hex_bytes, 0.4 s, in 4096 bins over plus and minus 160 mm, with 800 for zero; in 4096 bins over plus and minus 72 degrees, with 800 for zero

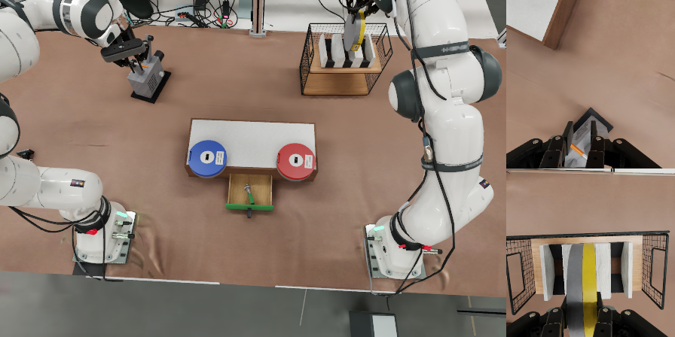R 384 772 921, 1 100 0, 100 -1 0, 33. L -394 819 736, 0 100 -1, -92 0 -39, 26. Camera 1116, 1 92 40, 100 -1 0

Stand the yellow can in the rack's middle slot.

8057F987A800800800FFF800800800800800800B62
